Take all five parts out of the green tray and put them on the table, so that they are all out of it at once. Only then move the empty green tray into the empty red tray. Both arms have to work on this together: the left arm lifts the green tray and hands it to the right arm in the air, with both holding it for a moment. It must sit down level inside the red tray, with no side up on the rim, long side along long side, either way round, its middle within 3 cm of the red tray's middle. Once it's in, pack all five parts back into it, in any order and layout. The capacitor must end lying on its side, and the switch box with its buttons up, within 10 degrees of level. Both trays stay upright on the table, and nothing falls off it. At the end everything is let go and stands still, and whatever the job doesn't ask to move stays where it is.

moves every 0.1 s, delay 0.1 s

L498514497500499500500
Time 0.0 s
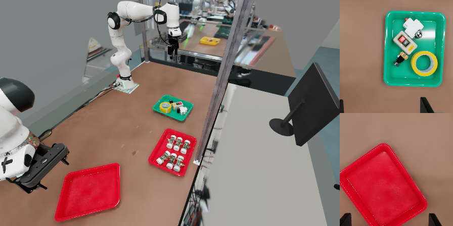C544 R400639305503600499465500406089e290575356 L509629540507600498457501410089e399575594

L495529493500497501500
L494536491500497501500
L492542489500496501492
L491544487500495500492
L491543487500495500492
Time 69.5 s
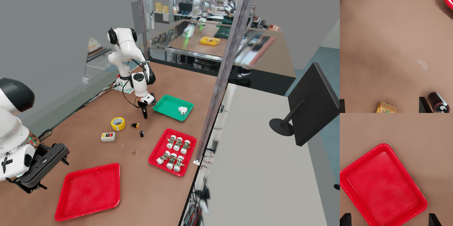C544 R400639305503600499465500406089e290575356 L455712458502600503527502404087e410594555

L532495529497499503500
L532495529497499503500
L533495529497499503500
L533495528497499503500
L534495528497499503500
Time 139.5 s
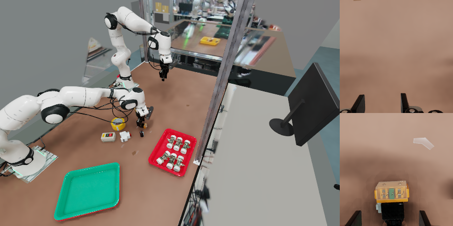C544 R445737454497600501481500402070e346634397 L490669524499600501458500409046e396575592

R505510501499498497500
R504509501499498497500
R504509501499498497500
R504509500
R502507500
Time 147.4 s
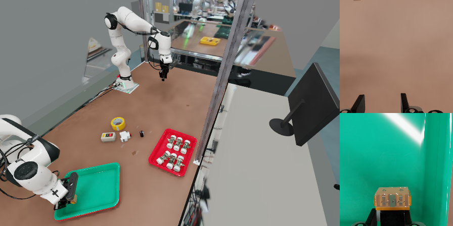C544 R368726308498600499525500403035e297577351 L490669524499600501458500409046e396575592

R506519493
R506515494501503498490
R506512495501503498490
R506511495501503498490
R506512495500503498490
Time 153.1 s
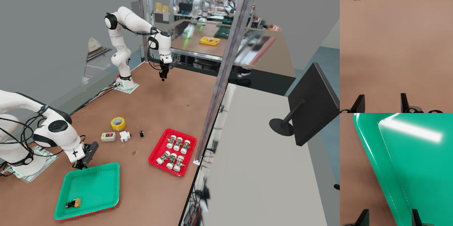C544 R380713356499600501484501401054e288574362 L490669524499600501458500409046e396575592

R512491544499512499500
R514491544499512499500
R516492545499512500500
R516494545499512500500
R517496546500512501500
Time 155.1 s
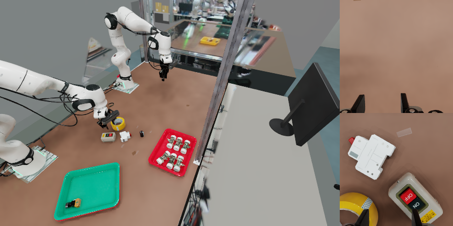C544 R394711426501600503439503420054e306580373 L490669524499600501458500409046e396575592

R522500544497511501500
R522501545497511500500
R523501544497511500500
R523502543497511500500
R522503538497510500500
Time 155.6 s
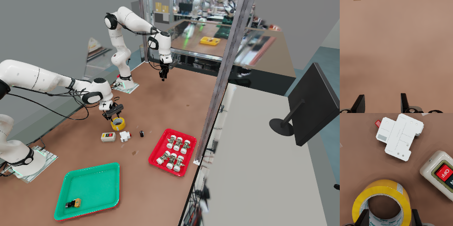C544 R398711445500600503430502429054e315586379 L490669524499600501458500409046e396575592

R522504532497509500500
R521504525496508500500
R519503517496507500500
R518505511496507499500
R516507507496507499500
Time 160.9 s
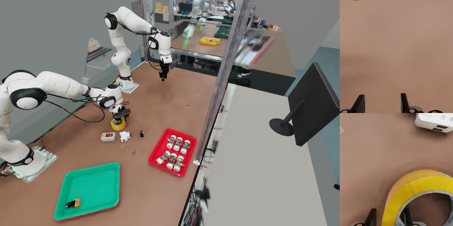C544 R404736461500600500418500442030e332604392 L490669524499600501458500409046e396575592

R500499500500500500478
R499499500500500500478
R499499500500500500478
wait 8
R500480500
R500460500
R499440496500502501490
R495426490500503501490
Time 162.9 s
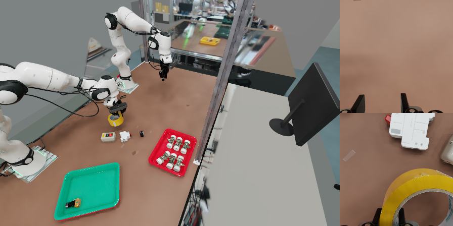C544 R404714453502600499415501448023e321592385 L490669524499600501458500409046e396575592

R484493454502501503490
R485493454502501502490
R486492454502501501490
R487491456502501500490
R487490455502501500490
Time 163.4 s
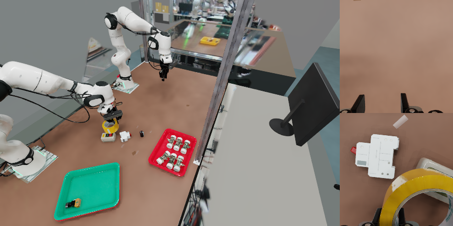C544 R400715435500600498413499452023e315586379 L490669524499600501458500409046e396575592

R487489455502502500490
R488489456
R488489455503501500490
R489490455503501500490
R489490456502501500490
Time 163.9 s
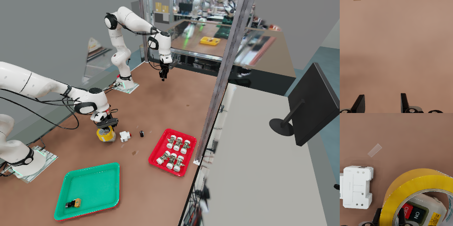C544 R396715417500600498410499455023e308581373 L490669524499600501458500409046e396575592

R489490456502501500490
R489490457502501500490
R490490459502501499490
R491489457502501499490
R491489457502501499490
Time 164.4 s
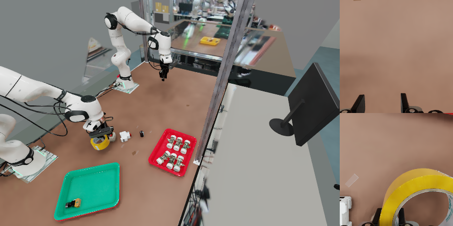C544 R393715401499600498409498459023e303579370 L490669524499600501458500409046e396575592

R491489458503501499490
R491489457503501499490
R491489457502501499490
R492490458502501499490
R492490458502501499490
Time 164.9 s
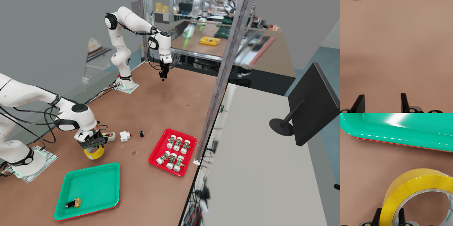C544 R389716382499600498407498463023e297576366 L490669524499600501458500409046e396575592

R492490458502501499490
R493490459502501498490
R493489458502501498490
R493489457502501498490
R494489458502501499490
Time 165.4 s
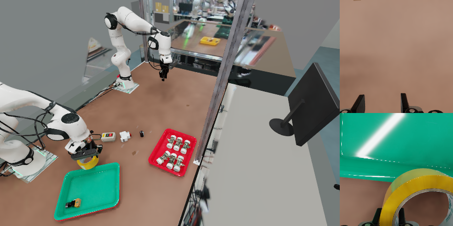C544 R385716364499600498405498467023e293575363 L490669524499600501458500409046e396575592

R494489457502501498490
R494489457502501498490
R494490458502501498490
R494494458502501498490
R495497458502501498490
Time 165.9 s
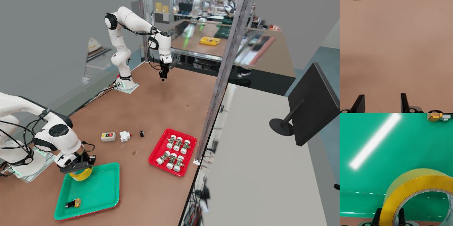C544 R381716347499600499404498472022e291575360 L490669524499600501458500409046e396575592

R496500460501501499490
R498510470501501499490
R502519480501501499490
R504525487
R506528491
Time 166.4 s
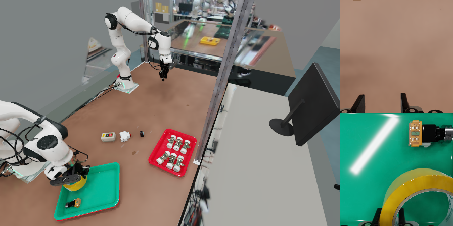C544 R378719335500600499403500476022e292575357 L490669524499600501458500409046e396575592

R508522493501499500490
R509518494
R509514495
R509511496
R508510496
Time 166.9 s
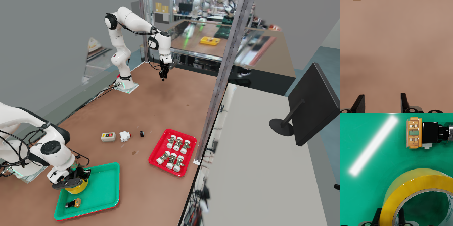C544 R377727334500600498403499477022e298577356 L490669524499600501458500409046e396575592

R508510497
R508511497
R507511497
R507509497
R507506497
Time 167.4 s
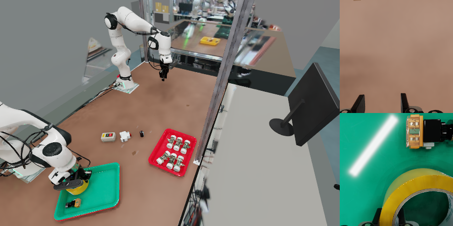C544 R377730334500600498403499478022e301578355 L490669524499600501458500409046e396575592

R508503497
R508502497
R508501497
R508501497
R508501498
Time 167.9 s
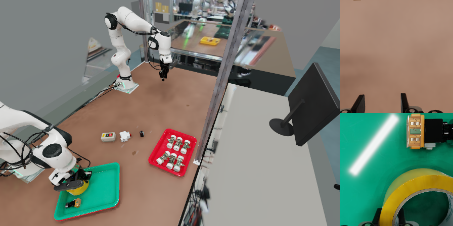C544 R377731333500600499403500477022e302578355 L490669524499600501458500409046e396575592

R507501499
R504501501
R502501501501500501515
R499500501501500501515
R498499500500500501515
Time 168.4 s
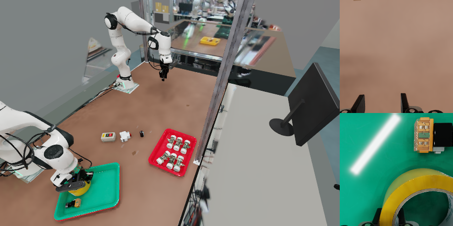C544 R379732333500600500403500476026e304579355 L490669524499600501458500409046e396575592

R497498500500500501508
R496499501
R496499501
R497499501
R498499500
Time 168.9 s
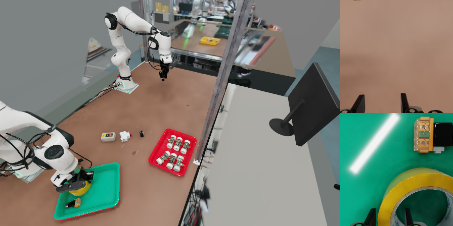C544 R379732333500600500403500476038e305579355 L490669524499600501458500409046e396575592

R499498500
hold
hold
hold
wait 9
R498482500
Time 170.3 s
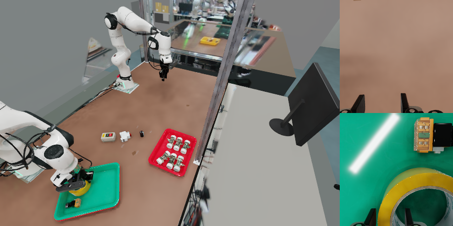C544 R379731333500600500403500475038e303579355 L490669524499600501458500409046e396575592

R498463500
R499451500500496499500
R501445500500492499500
R501453510500485498508
R502463520500479499508
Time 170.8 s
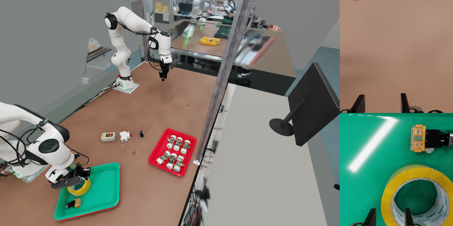C544 R379719333499600500404499472038e294576357 L490669524499600501458500409046e396575592

R504479534501477499512
R504490545501477500505
R504498547501479500500
R503502549501479500506
R503503549501479499506
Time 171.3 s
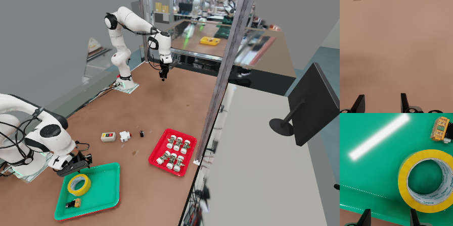C544 R380710345499600499414499449050e285574360 L490669524499600501458500409046e396575592

R502502546501480499505
R503501547502480499505
R503501548502479499505
R504500547502480499506
R504501550502479499506
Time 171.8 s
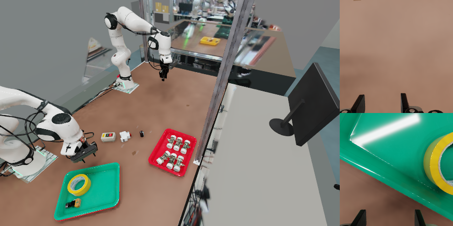C544 R381711361499600498427498432060e285574362 L490669524499600501458500409046e396575592

R505501551502479499505
R507501550503480499505
R508501551503480499505
R510501552503479500505
R511502551503480500505
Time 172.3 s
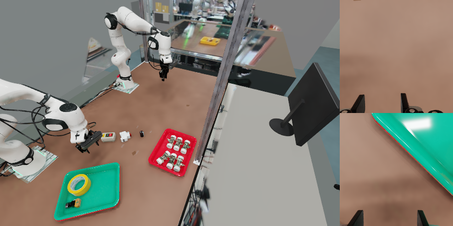C544 R380710379500600497448498415068e285574365 L490669524499600501458500409046e396575592

R511504553503480501506
R511507554503479502505
R511509553503480502505
R512511555503480503505
R513512556503480503505
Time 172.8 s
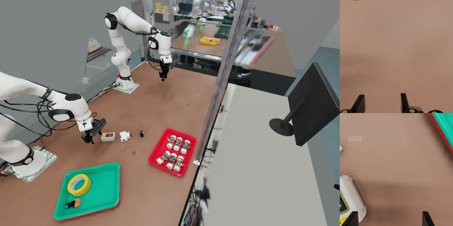C544 R381708394502600497467498406076e286574367 L490669524499600501458500409046e396575592

R513512554503480503505
R512513550502481503500
R511515543502483503500
R511516536502486503500
R510516530502488503500
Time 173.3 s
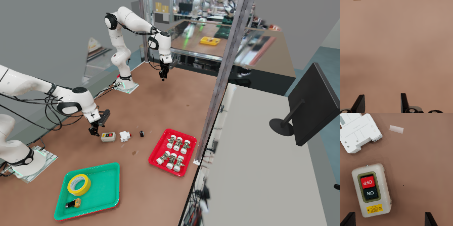C544 R382709411502600498489498401081e292575370 L490669524499600501458500409046e396575592

R509518524502489503508
R508519520502489502508
R508520518502490502508
R508520517502490502500
R509520518502490501500
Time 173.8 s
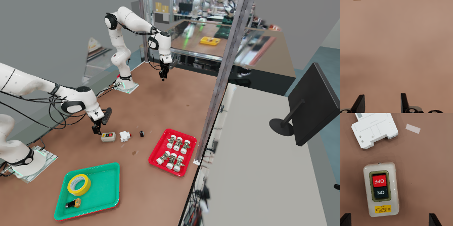C544 R383711416501600498500498400089e296577372 L490669524499600501458500409046e396575592

R509520519503490501500
R509519519503491501500
R509517517503493501500
R510515515503495500500
R510513514503496500500
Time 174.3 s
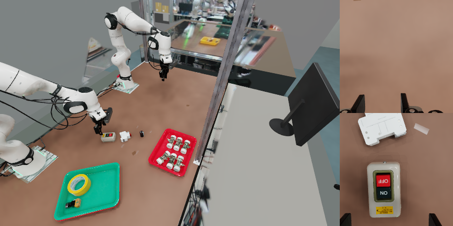C544 R383714417500600497507497400089e298577372 L490669524499600501458500409046e396575592

R509512514503497500500
R508512514503497500500
R508512514503497500500
R507512512503498501500
R504510508
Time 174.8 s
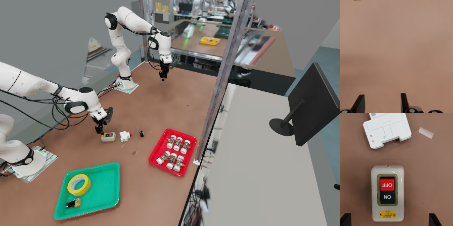C544 R384714419501600498509498400089e300578373 L490669524499600501458500409046e396575592

R502507505
R501502502
hold
R498496499
R498496499
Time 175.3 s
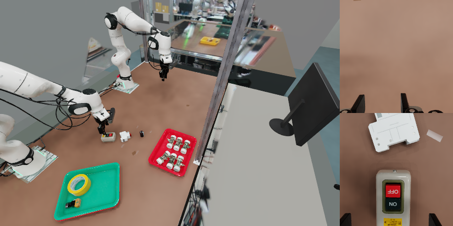C544 R385718421500600500510500401089e304579374 L490669524499600501458500409046e396575592

R497497498
R497497498
R497497498
R498497497
R498497497
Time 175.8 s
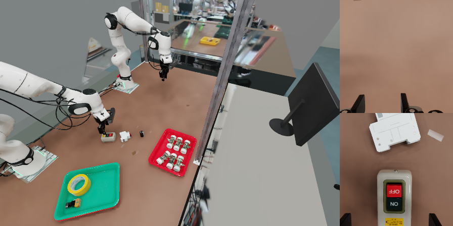C544 R385718422500600500510500400089e304579374 L490669524499600501458500409046e396575592

R498497497
R497497497
R498510498
R498523498
R499535499
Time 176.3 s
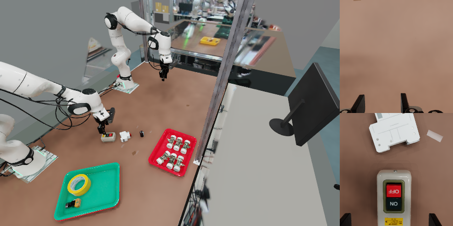C544 R385717421500600500510500400089e304579374 L490669524499600501458500409046e396575592

R502542500
R505539501
R506537501
R506534502
R506530503
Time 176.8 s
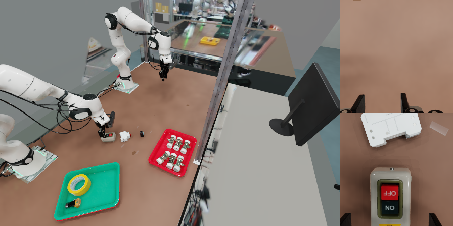C544 R384726420499600501510501401089e309581374 L490669524499600501458500409046e396575592

R506527504
R505524504
R504522504
R504522503
R503522503
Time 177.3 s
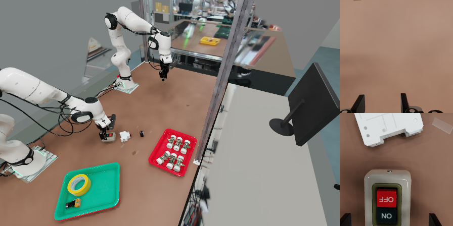C544 R384731420499600501511502401089e312583375 L490669524499600501458500409046e396575592

R502523503
R502521504
R502518504
R502515504
R503513504
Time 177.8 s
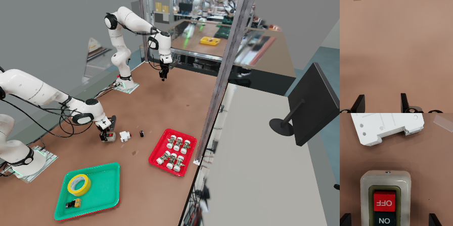C544 R384734419499600501511502401089e315585375 L490669524499600501458500409046e396575592

R503513504
R503512504
R503509503
R504505502499500500460
R504501501499500500460
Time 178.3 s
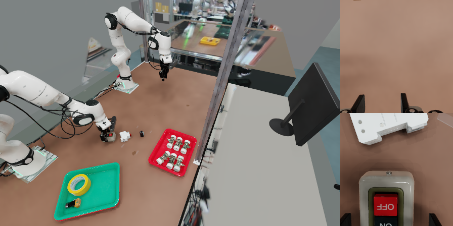C544 R383738420500600500510500400089e317586376 L490669524499600501458500409046e396575592

R504498501499500500460
R501497500500500500460
R499498499500500500460
R499498499499500500460
R499498499499500500460
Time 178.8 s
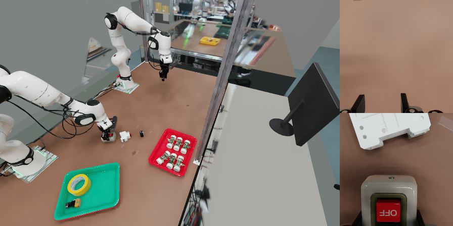C544 R385738421500600500510500400058e318587377 L490669524499600501458500409046e396575592

R499498499
R499498499
R499498499
R499498499
R499498499
R499498499
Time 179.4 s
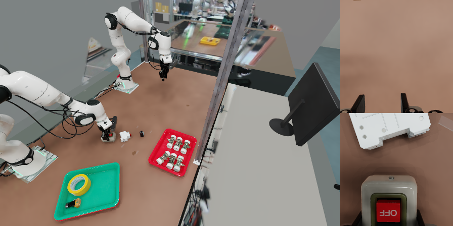C544 R385738421500600500510499400058e318587377 L490669524499600501458500409046e396575592

R499498499
R499498499
R499498499
R499498499
R499498499
R499498499
R499498499
R499498499
R499498499
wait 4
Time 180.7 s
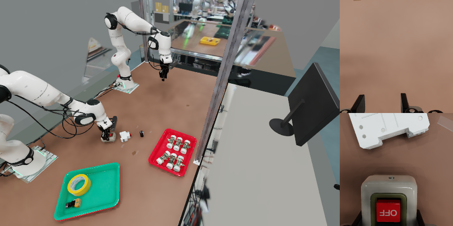C544 R385738420500600499510499400058e318587377 L490669524499600501458500409046e396575592

hold
hold
hold
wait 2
R501481501
R501462501
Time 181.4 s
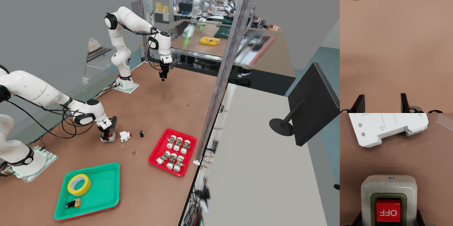C544 R384737420500600499510499401058e316586376 L490669524499600501458500409046e396575592

R501443497501499500490
R501431495
R502440482502497501490
R504455470502496501490
R504472466502496501490
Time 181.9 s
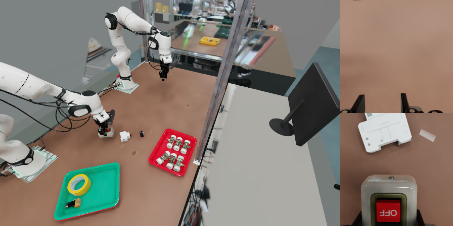C544 R386718417501600497510497401059e304579373 L490669524499600501458500409046e396575592

R505488462503496502490
R507496460503496502490
R508500461503496502490
R509500459503496502490
R510498459503497501490
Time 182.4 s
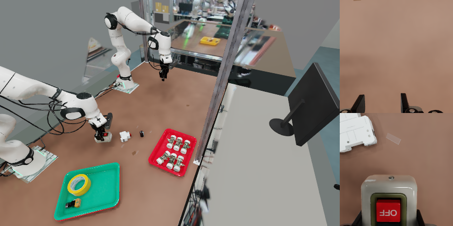C544 R388713401501600497513497401059e298577369 L490669524499600501458500409046e396575592

R510497461503497501490
R510496461503496501490
R510496460503496501490
R510496462504496501490
R511496460504496500490
